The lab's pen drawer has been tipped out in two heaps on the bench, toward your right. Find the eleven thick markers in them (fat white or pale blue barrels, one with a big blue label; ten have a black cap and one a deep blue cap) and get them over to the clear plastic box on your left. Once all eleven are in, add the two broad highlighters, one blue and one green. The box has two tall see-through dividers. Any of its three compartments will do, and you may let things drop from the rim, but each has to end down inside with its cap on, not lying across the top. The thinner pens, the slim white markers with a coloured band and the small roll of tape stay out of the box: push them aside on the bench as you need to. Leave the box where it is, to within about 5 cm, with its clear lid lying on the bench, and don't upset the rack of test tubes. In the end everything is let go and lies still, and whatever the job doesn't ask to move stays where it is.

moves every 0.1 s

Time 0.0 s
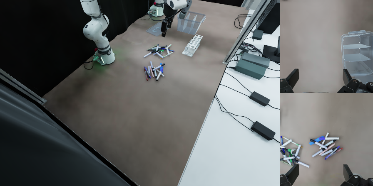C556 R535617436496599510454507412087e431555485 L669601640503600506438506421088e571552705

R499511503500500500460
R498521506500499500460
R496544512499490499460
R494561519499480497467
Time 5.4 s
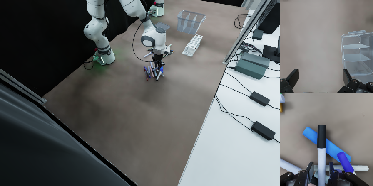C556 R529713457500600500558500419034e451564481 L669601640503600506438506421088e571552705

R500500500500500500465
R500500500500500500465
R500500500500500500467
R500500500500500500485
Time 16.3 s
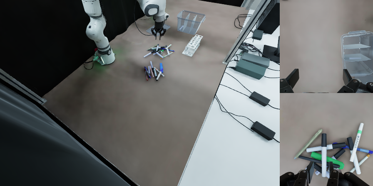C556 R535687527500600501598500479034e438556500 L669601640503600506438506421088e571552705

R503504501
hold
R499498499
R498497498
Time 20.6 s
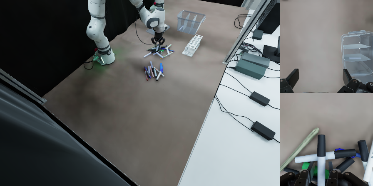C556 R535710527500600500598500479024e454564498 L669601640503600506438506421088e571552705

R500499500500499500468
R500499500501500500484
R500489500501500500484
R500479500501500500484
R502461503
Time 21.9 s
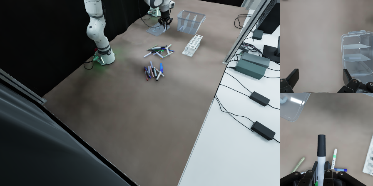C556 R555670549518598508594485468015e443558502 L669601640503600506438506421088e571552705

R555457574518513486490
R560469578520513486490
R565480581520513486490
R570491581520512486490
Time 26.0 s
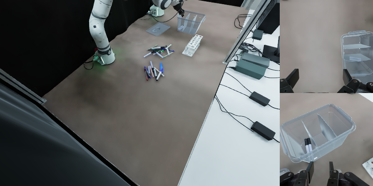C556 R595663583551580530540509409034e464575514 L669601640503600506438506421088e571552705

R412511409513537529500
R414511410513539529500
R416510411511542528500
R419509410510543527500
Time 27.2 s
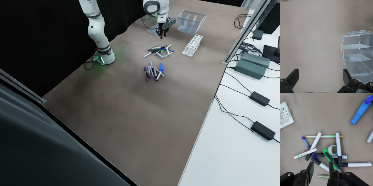C556 R542672506511599507414513451034e429553497 L669601640503600506438506421088e571552705

R427527423497536512500
R429535426496533510500
R436544438497525508500
R444548449498519506500
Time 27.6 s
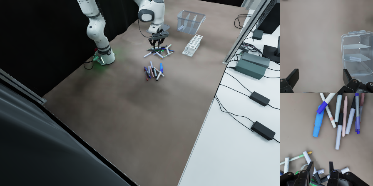C556 R526682483501600501402501480034e425552494 L669601640503600506438506421088e571552705

R459541468499511502500
R471533481499506501500
R481522493
R487514498
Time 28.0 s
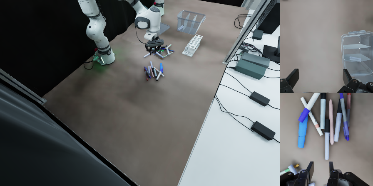C556 R519690477499600500401499487034e426552493 L669601640503600506438506421088e571552705

R489509500
R490507500
R490506500
R489506500
R490506500
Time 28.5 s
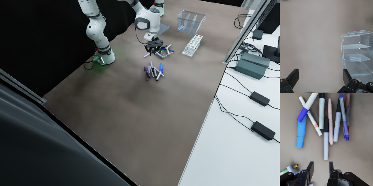C556 R518691477499600500401499487034e426553493 L669601640503600506438506421088e571552705

R492504500
R495501499
R498498500
R499497500
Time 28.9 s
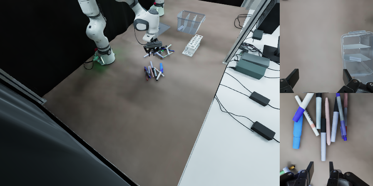C556 R517692476499600500401499488034e426553493 L669601640503600506438506421088e571552705

R500496501
R500496501
R500496501
R500496501
R499497500
R499498500
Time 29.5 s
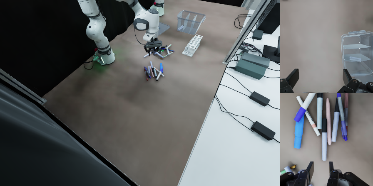C556 R517691477500600499401500488034e426552493 L669601640503600506438506421088e571552705

R498499500
R497500501
R497501501
R498501501
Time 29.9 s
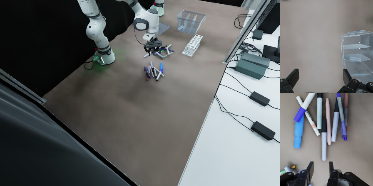C556 R517691477500600499401500488034e425552493 L669601640503600506438506421088e571552705

hold
hold
hold
R501518499
R503536499
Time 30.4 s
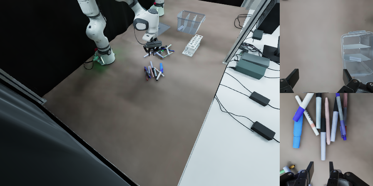C556 R516692477500600499401499488034e426553493 L669601640503600506438506421088e571552705

R504554499
R507568498
R508567498
R508560498
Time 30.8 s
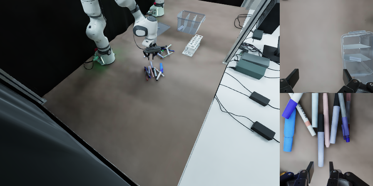C556 R515706477500600499401500487034e435555492 L669601640503600506438506421088e571552705

R507546498
R507533498
R509521498
R510514498
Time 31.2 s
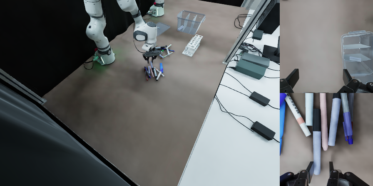C556 R514714477499600499401499487034e443558491 L669601640503600506438506421088e571552705

R510510498
R510510498
R508510498
R506510499
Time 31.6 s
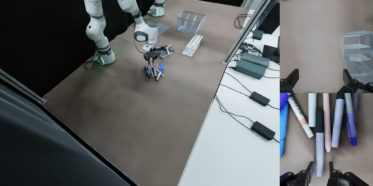C556 R516715477500600499401500487034e445559490 L669601640503600506438506421088e571552705

R504507500
R502503500
hold
R499497501
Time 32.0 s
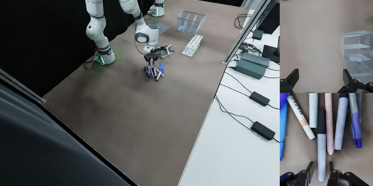C556 R517717476499600499401499488034e448561490 L669601640503600506438506421088e571552705

R498496501
R498496501
R498496501
R498496500
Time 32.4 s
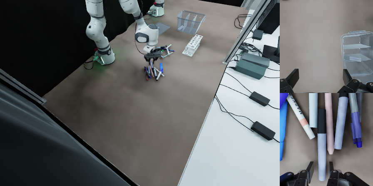C556 R517717477499600499401499488034e448561490 L669601640503600506438506421088e571552705

R498496500
R498496500
R498496500
R498496500500500500465
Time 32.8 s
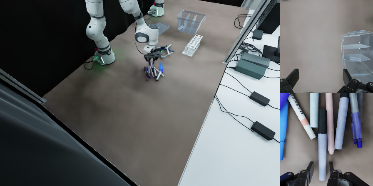C556 R517717477500600500401500488033e447561490 L669601640503600506438506421088e571552705

R497497500500500500465
R496498501500500500468
R496499501501500500485
R496490500501500500485
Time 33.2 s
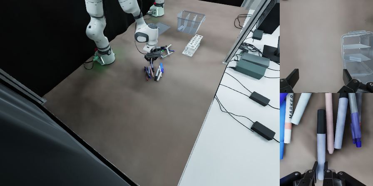C556 R517716477500600500401500488015e446560490 L669601640503600506438506421088e571552705

R498481500500500500485
R501463503
R503448507
R514434523501492498490
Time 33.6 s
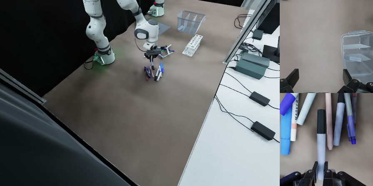C556 R517707477500600501401500487015e439557491 L669601640503600506438506421088e571552705

R524426538501484497490
R535427554502476495490
R542432563503471493490
R547440568502466492490
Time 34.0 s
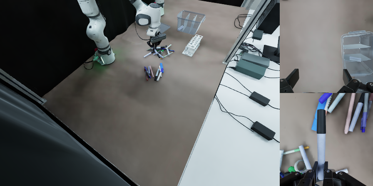C556 R526685492506600503407507463015e425552495 L669601640503600506438506421088e571552705

R550448569502464492490
R553456571501461491490
R556462573501459490490
R559470576499457488490
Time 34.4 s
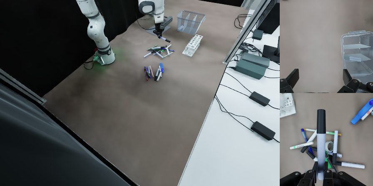C556 R538669513516598509432517429015e423552498 L669601640503600506438506421088e571552705

R562478578498455487490
R566489581497454486490
R571498583496454485490
R574507585495455485490
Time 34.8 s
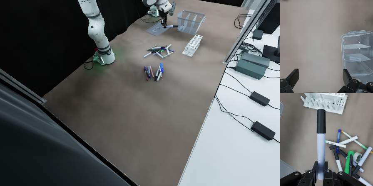C556 R552660536526596515476521405014e429553501 L669601640503600506438506421088e571552705

R576511586494455484490
R577514586492456483490
R578515586490457481490
R578515586489460481490
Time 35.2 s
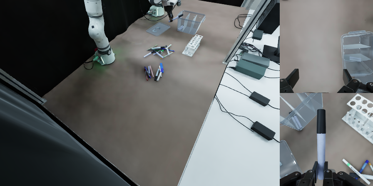C556 R569660560534591522525514404014e444559506 L669601640503600506438506421088e571552705

R577515587489461481490
R577515587489464481490
R578515587489466481490
R578522587489470482490
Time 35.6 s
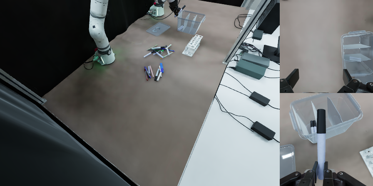C556 R585659584541587527560496420014e459571513 L669601640503600506438506421088e571552705

R577529588490473483490
R571540580492481487490
R565548570493487490490
R554546550495493493490
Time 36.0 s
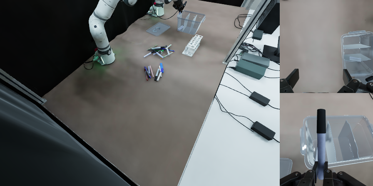C556 R600665607545584531575484435014e473589523 L669601640503600506438506421088e571552705

R544540535496497495490
R532530519496499496490
R523521509496501496490
R516516503496501497490
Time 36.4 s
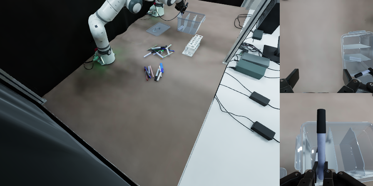C556 R607670613546583532576483437014e478603528 L669601640503600506438506421088e571552705

R511515502496501497490
R509516501496501498490
R508518502496501498490
R508517502497501498490
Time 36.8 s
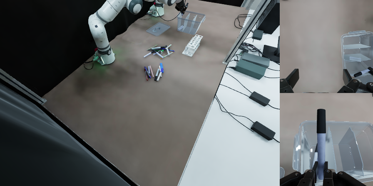C556 R607671613546584530576480438014e478604529 L669601640503600506438506421088e571552705

R508512503
R508505501
R507498500
R504494499
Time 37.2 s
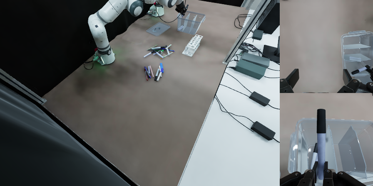C556 R609674614547583529575479438014e479609531 L669601640503600506438506421088e571552705

R501494499
R498497499
R497500499
R497501499
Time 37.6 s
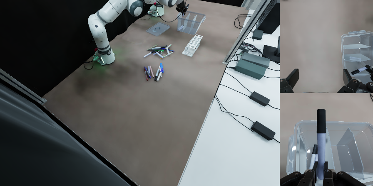C556 R610673614548583529575479437014e479609531 L669601640503600506438506421088e571552705

R497501499
R497501499
R497501499
R497500499
R497500499
R497500499
R497499499
R498499499
R498498499
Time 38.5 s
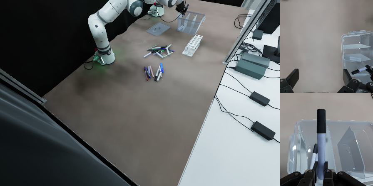C556 R609674614548583529575479437014e479609531 L669601640503600506438506421088e571552705

R499498499
hold
hold
hold
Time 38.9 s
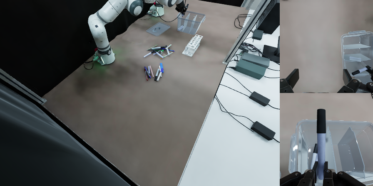C556 R609673614547583529575479437014e479608530 L669601640503600506438506421088e571552705

hold
hold
hold
hold
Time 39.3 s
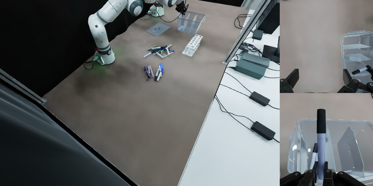C556 R609673613547583529575479437014e479608530 L669601640503600506438506421088e571552705

hold
hold
R500499502501500500521
R500499502501500500521
R496497492501500500521
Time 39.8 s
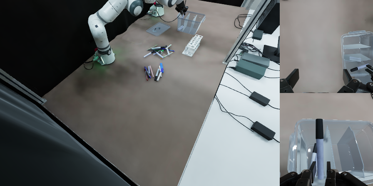C556 R609673613548583529575479437030e479607530 L669601640503600506438506421088e571552705

R492496483500500500510
R482492459499499502500
R472488439498499503500
R461485420496498505500
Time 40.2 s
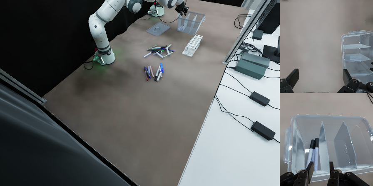C556 R608671604548583529574479436035e477598523 L669601640503600506438506421088e571552705

R452484409494497506500
R446488404493496508500
R443491403493495508500
R443497405494495509500
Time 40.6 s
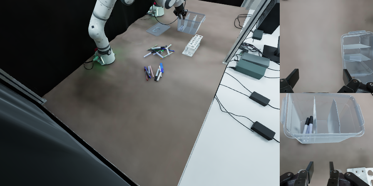C556 R597667576542587524577479439035e469579508 L669601640503600506438506421088e571552705

R445500407495496509500
R448502408495496510500
R450501409495496510500
R451500410494496510500
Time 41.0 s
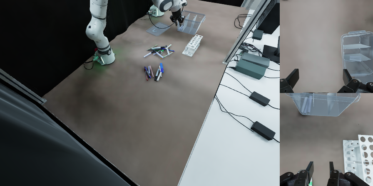C556 R583669547534592519581482443035e457567497 L669601640503600506438506421088e571552705

R453498411494496510500
R453496413495496510500
R454495415495496510500
R456494415496496510500
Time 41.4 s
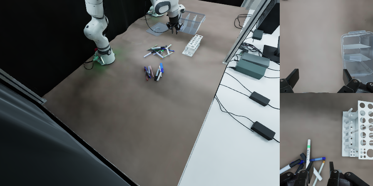C556 R570670519523596512584486447035e447560492 L669601640503600506438506421088e571552705

R457493416496496509500
R459493416497496509500
R460493416497496508500
R461493417498496508500
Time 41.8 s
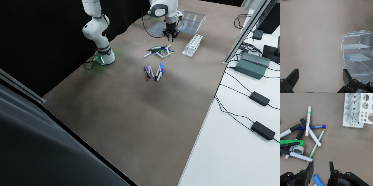C556 R557671491513599505587491451035e439557490 L669601640503600506438506421088e571552705

R462494418498496507500
R462498419499496507500
R463502419499496506500
R465514421499496506500
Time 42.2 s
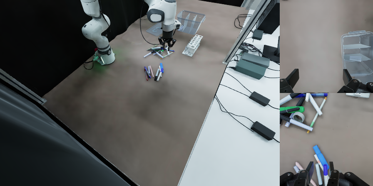C556 R545673464505600502588497453035e435556487 L669601640503600506438506421088e571552705

R467523422498496505500
R473534432498496504500
R480542442499496503500
R493539461500497501500
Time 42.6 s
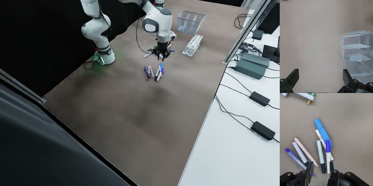C556 R533681444500600500589500454035e435556482 L669601640503600506438506421088e571552705

R502533474501497500500
R508520486501497500500
R511510491500497499500
R512502493500497499500
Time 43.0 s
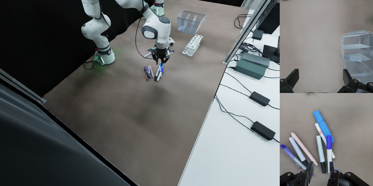C556 R531688441499600500589501455035e438558479 L669601640503600506438506421088e571552705

R512499493
R512499493
R512499493
R511500493
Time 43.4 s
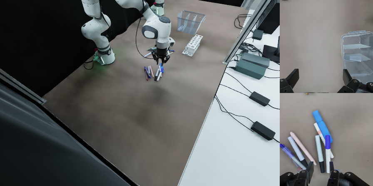C556 R532687440500600500590500456035e438558479 L669601640503600506438506421088e571552705

R509501494
R506503497
R503503499
R501502501
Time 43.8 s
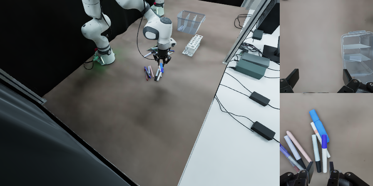C556 R534688439500600500590500457035e440559477 L669601640503600506438506421088e571552705

hold
R499498502
R498498502
R498498501
